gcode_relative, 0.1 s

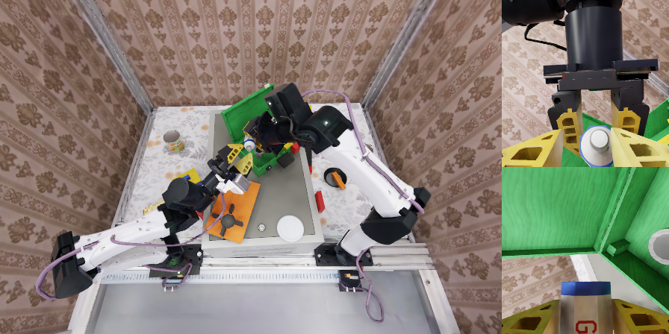R 278 14 351, 42 59 -69, -33 -60 -73, 32. L 207 36 376, 64 -70 32, -28 -61 -74, 31. Camera -108 3 845, 50 3 -87, 0 -100 -3

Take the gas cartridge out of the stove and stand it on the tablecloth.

T1 G91 G1 X0.0 Y0.0 Z0.0 A0.0 B0.0 C0.0 S0.0
T2 G91 G1 X0.0 Y0.0 Z0.0 A0.1 B0.1 C0.1 S32.0
